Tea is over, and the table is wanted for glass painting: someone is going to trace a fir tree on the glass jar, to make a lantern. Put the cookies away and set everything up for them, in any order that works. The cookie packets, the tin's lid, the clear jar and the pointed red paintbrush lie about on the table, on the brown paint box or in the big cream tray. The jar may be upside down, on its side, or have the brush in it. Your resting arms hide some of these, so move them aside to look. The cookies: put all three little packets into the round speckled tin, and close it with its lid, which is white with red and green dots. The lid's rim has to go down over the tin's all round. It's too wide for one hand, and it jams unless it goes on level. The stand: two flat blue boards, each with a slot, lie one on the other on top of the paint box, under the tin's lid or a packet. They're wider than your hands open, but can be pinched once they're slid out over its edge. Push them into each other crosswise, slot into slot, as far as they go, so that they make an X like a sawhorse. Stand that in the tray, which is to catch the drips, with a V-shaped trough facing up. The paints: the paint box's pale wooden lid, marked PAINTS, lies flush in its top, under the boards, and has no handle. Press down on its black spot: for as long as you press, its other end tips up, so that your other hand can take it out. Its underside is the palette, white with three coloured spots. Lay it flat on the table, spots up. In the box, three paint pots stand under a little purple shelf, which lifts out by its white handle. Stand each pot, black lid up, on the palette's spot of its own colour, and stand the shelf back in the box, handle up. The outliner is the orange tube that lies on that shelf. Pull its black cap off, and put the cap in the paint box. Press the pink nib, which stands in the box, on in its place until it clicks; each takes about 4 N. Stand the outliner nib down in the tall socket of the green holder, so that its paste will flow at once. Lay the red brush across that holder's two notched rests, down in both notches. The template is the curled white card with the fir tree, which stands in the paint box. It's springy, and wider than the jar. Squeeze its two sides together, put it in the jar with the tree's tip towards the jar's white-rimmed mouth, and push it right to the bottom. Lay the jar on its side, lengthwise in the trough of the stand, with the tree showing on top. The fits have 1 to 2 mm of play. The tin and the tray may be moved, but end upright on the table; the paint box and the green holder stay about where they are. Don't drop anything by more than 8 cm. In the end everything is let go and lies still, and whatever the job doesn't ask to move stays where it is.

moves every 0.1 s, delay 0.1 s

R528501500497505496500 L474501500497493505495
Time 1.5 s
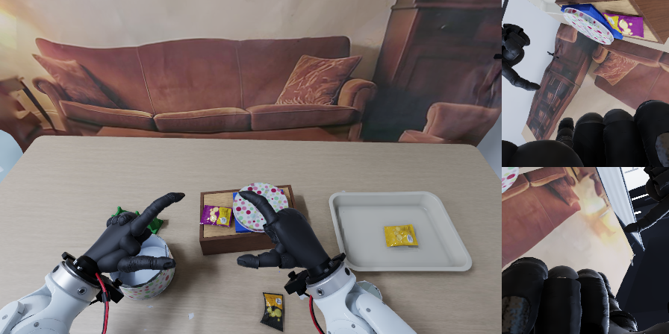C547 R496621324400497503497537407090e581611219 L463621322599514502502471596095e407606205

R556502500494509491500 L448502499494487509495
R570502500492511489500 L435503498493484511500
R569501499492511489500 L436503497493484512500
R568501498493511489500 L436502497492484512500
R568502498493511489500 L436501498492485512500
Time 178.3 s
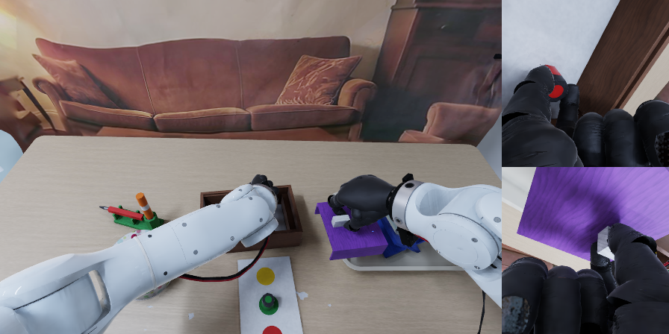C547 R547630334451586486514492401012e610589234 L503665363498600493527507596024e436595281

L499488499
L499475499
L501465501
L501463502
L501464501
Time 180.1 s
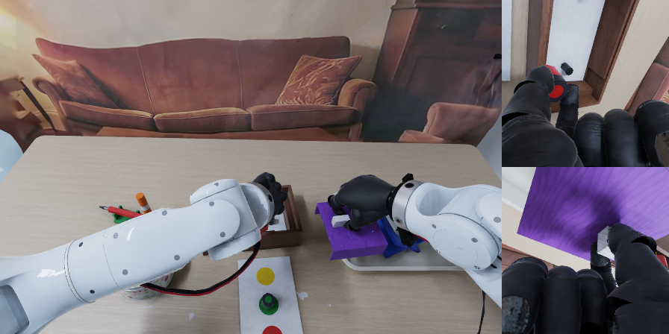C547 R547630334451586486514492401012e610588234 L504639338495600494553508584023e416593278

L507500429500522500490
L506501429500522500490
L506511431499521499490
L504521435499519499490
L502542448499514500490
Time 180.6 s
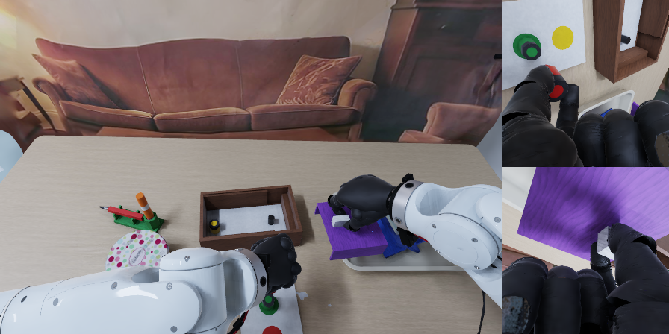C547 R547630334451586486514492401012e610588234 L507641305494600496581507559023e404594269

L502556460499509501490
L499551477498504502490
L499537487
L500525497
L499524497
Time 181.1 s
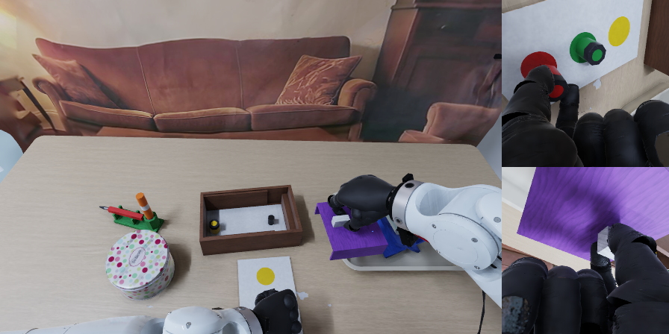C547 R547630334451586486514492401012e610588234 L508661292493600496587508549023e402598262

L498513499500500500521
L498503501500500500521
L498499501500500500515
hold
hold
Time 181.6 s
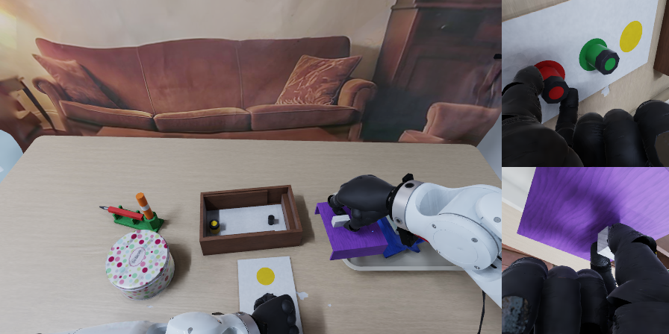C547 R547630334451586486514492401012e610588234 L508665291493600496587508549037e402598261

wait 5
L500482500
L500464501
L495450515501492501500
L488447526502485503500
L480460542503477504500
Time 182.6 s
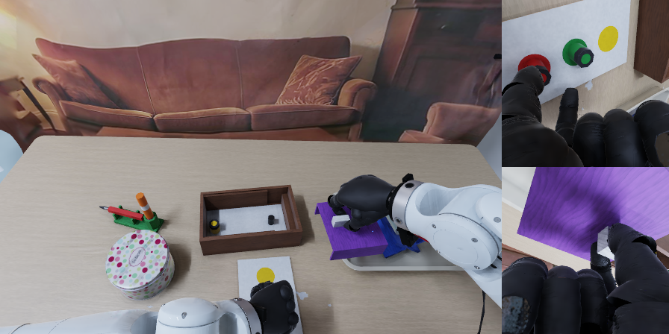C547 R547630334451586486514492401012e610588234 L505651295490599495583511555037e402597263

L475475551503473505500
L469491557503470507500
L468497558503470508500
L467500558502470508500
L468500559502469507500
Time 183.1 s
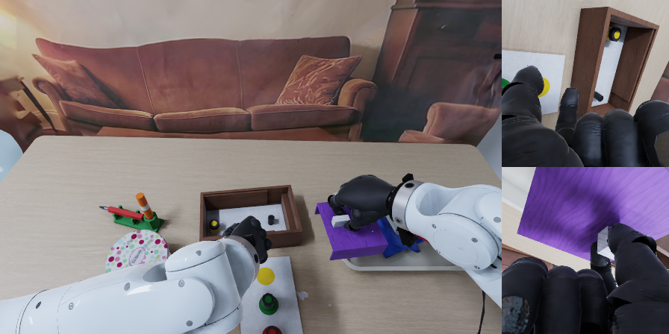C547 R547630334451586486514492401012e610588234 L491642320482598493545515588037e409597269

L467502559503469507500
L467504558502470508500
L467514556501473507500
L469523554502475506500
L479518531501486504500
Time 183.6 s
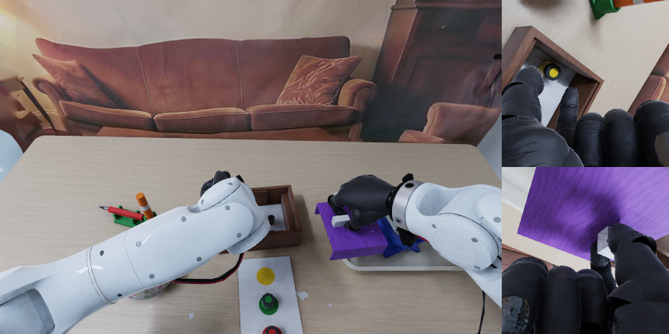C547 R547630334451586486514492401012e610588234 L475646349475596486495513599037e423597277

L492507509500495502500
hold
hold
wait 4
L500511500
L500521500
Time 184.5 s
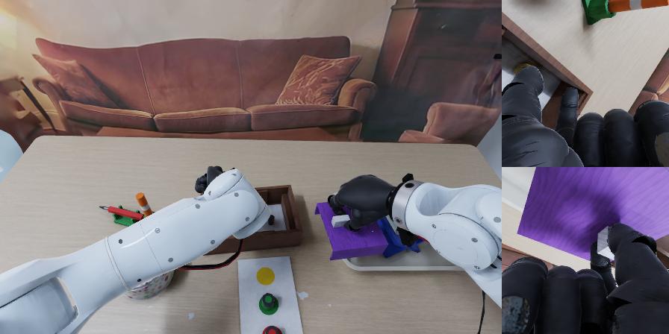C547 R547630334451586486514492401012e610588234 L472649355474595485486512598037e428596279

L500529497
L500529497
L500529498
L499528498
L501520497499500500487
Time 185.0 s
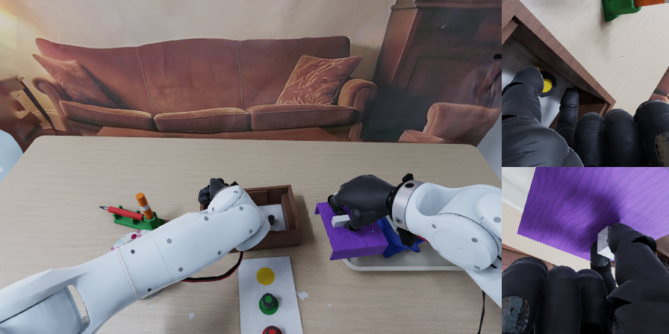C547 R547630334451586486514492401012e610588234 L472661355475596485486512598037e431599277

L503512497499500500487
L503505499499501500469
L501503499499501500476
L500502499500500500482
L500502499500500500482
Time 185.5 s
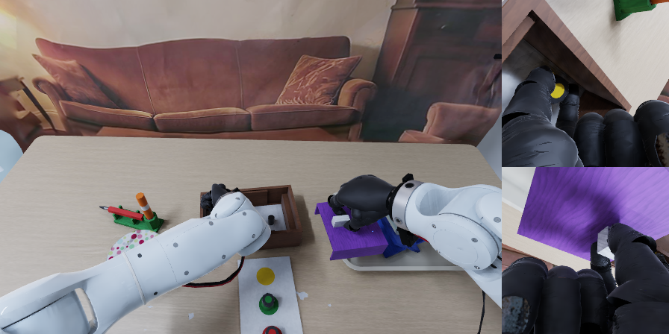C547 R547630334451586486514492401012e610588234 L473665355474595484487512598023e433600276

L500502498499500500482
L500489498
L500475499
L501465502
L502463502
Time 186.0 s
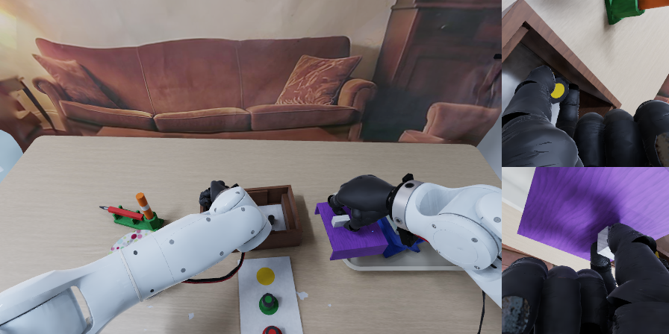C547 R547630334451586486514492401012e610588234 L472659354474595483486514598023e431599277

L502465501
L501464502
L501478502
L501492502
L500500499
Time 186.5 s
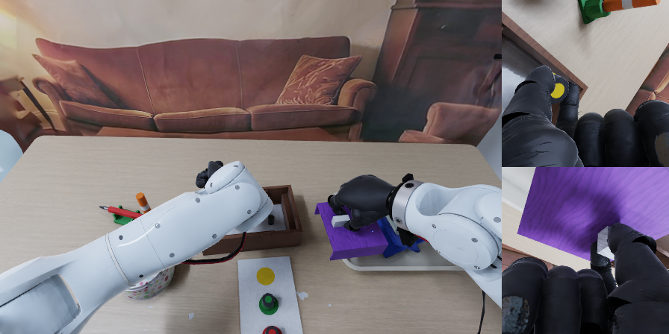C547 R547630334451586486514492401012e610588234 L473645355474595484486513598022e427596279

hold
L513484488508516495490
L525468477515531489490
L538477462515537487490
L545492455513537487490
L548515449502525497490
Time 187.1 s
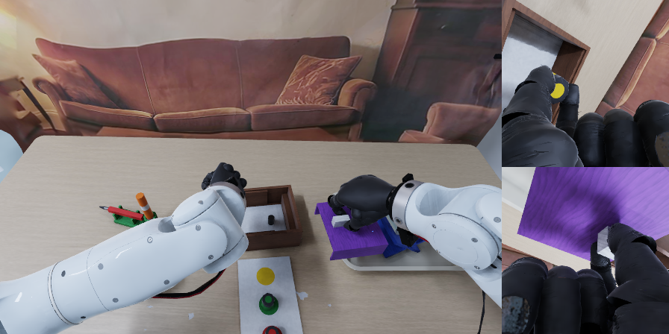C547 R547630334451586486514492401012e610588234 L484636346488599511527493596022e414598272

L545529448494512506490
L546542454490502512490
L536555461488495517490
L524550474491495513490
L513541484495497508490
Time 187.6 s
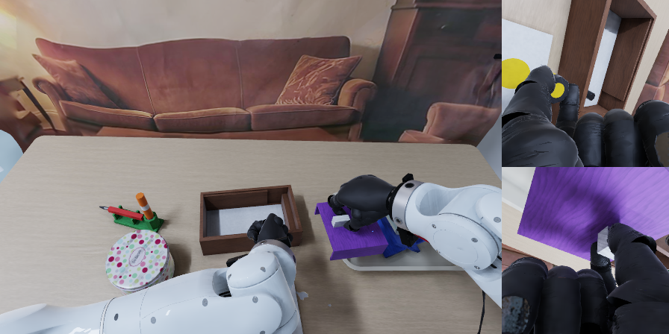C547 R547630334451586486514492401012e610588234 L504653325475597502537508592022e426605268

L501533494498498504490
L501527496
L498514499499500501522
L498503498499500500522
L500499499500500500516
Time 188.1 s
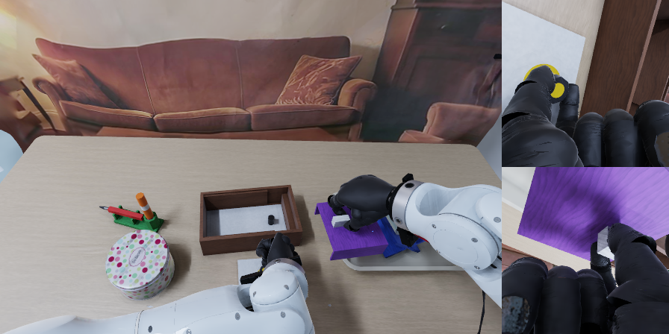C547 R547630334451586486514492401012e610588234 L505665323470595498535513593036e434607266

hold
hold
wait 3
L499481500
L498461501499500499500
L487444515498499497500
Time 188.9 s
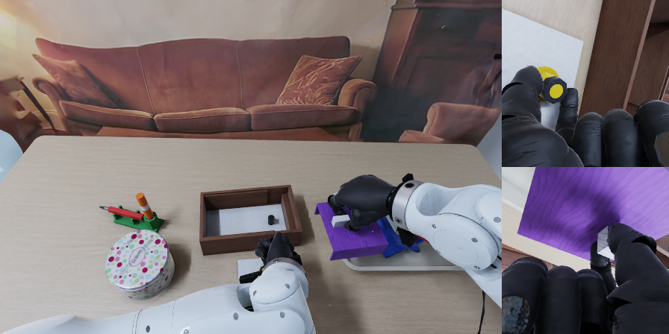C547 R547630334451586486514492401012e610589235 L504661322469595497534514593038e432607267

L473440526497497497500
R480502507 L461441534498495496500
R460504513502501500492 L459444534498495495500
R446504516 L452451535498495496500
R446504516501499501492 L448455536499495496500
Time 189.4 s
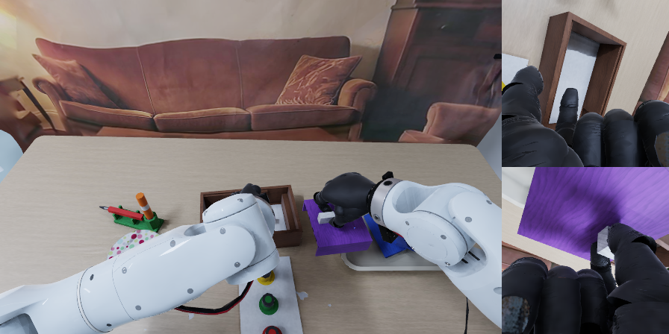C547 R537631338452587488513494401012e604594240 L489635334474596489530519594038e421600272

R447503517502499501492 L442461532500495496500
R447504517 L439465528501495495500
R447505515501500501492 L434471518502496495500
R447505516502500501492 L430476511503497496500
R447505516 L430491496505498497500
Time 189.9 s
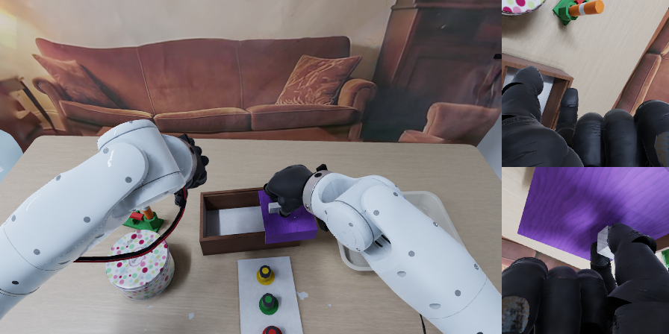C547 R509634347451587492513498401012e585605254 L455618347483598487524517595038e399589266

R448505516501500500492 L432503485506500498500e440472445
R448504517502500500492 L440526474505502500500e445467437
R448505516 L447539472505503501500
R457511513 L472531478502502501500
R467515511501500500492 L489511490
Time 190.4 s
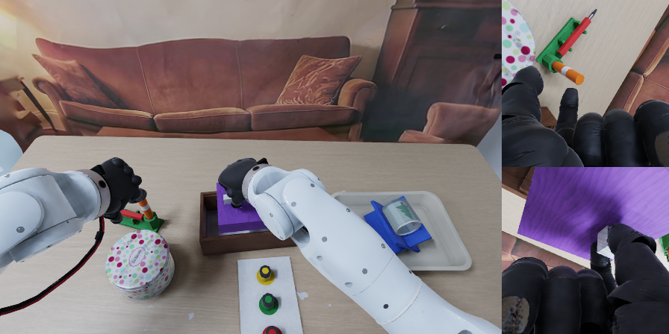C547 R486636354450587494513500401012e568607264 L429627339485599496526508596038e377578245

R485512506 L503498500
R495505501 L501498501
hold
hold
R500503501
R500506502
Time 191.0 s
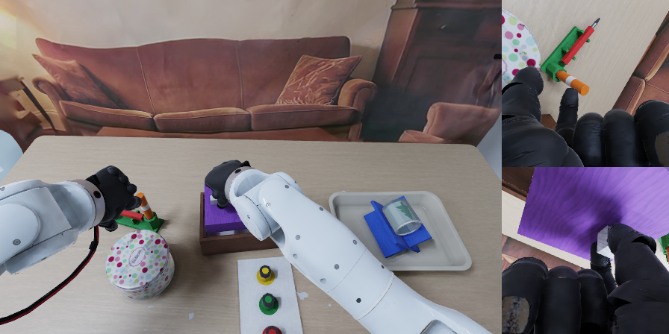C547 R480640356450587494513501401012e562608266 L428628338484599496526508596038e376576243

R499506501501501500492
R499507499
R498508498
R499508499
R499504497
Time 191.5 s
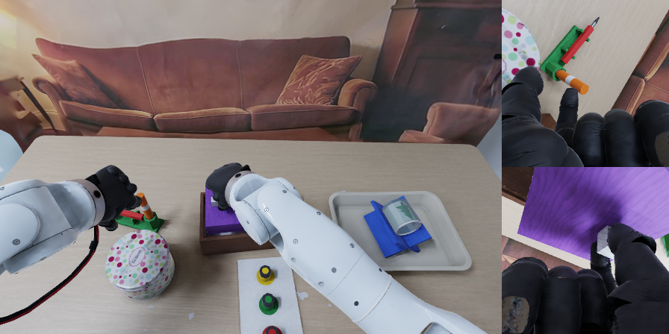C547 R480642357450587496512502401012e562608266 L428628338484599497526507596038e376576243

R500502494
R500504495499501500492
R500507498
R499508499498500500492
R499508500
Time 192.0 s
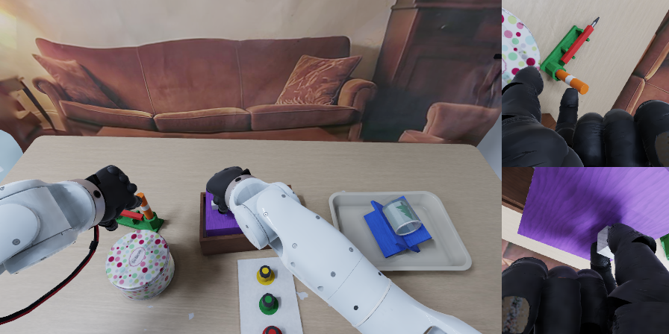C547 R480645356450587495511501401012e562608265 L428628338484599497526507596038e376576243

R499507501497500500492
R499507502497500500492
R499506502497500500492
R500506502497500500492
R500505503497500500492
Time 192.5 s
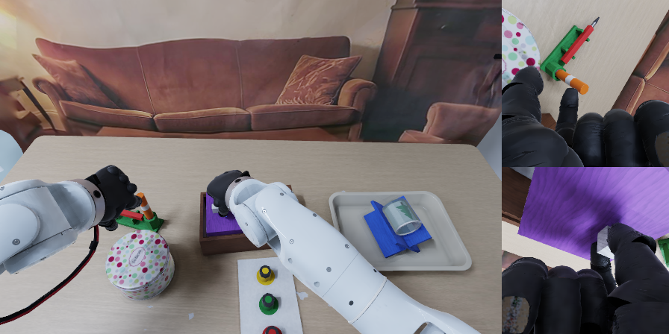C547 R480648356450586491511496401012e560608266 L428628338484599497526507596038e376576243

R500506502
R499507501
R499506500
R499507499
R499508499
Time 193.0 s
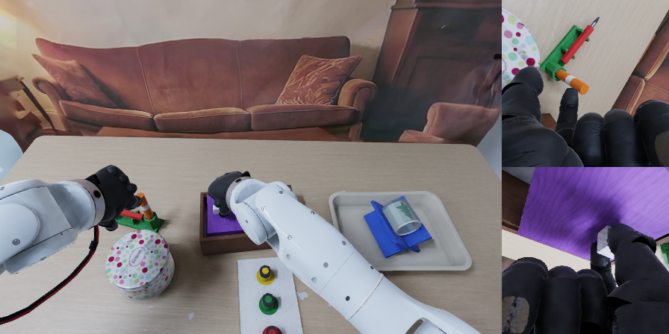C547 R480651357450586490511495401012e559608266 L428628338484599497526507596038e376576243

R499508499
R499508499
R499508499
R499507499
R499507499
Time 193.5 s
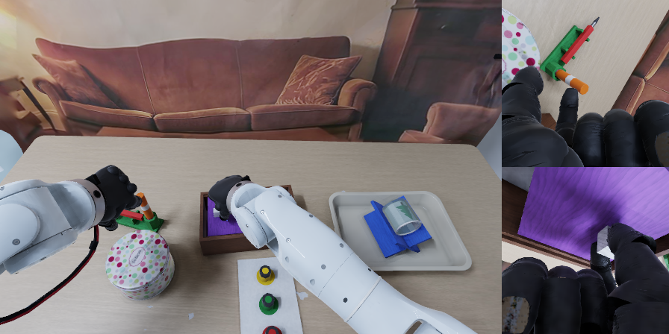C547 R480655357450586490511495401012e559608266 L428628338484599497526507596038e376576243

R499508499
R499508499
R499508499
R499508499
R500507499
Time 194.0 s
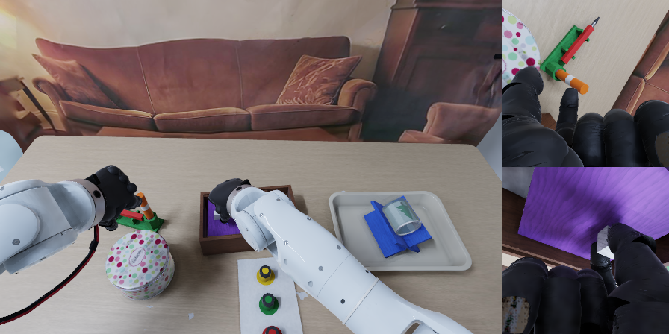C547 R480657357450586490511495401012e558608266 L428628338484599497526507596038e376576243

R502503499499500499520
R503499499499500500520
R502497500500499500513
R501498500
hold
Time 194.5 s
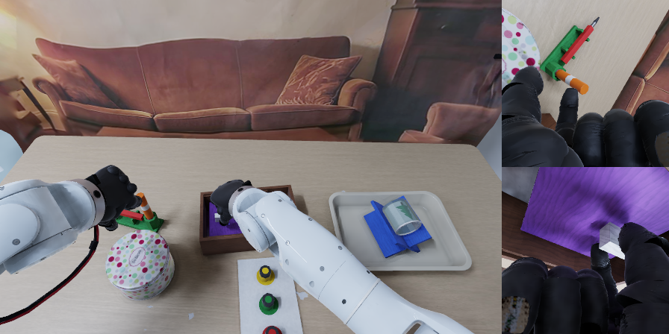C547 R481658357451586489511494401026e559608266 L428628338484599497526507596038e376576243

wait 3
R500480500
R500461500
R516452497502501501500
R534459490
R554475482501503499500
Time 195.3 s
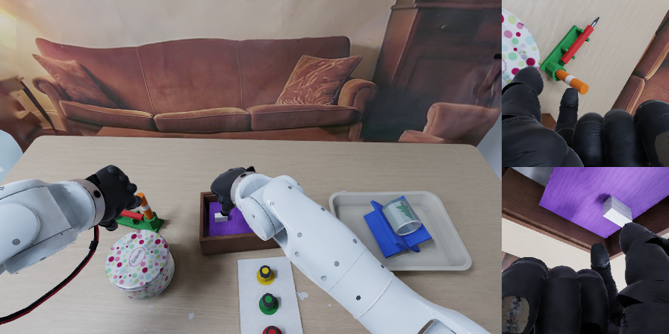C547 R485645355451587489511494401026e565607265 L428628338484599497526507596038e376576243

R562482478501503499500
R568486475
R569485476501502499500
R569485476501503499500e547486458
R568486476501503499500e545481456
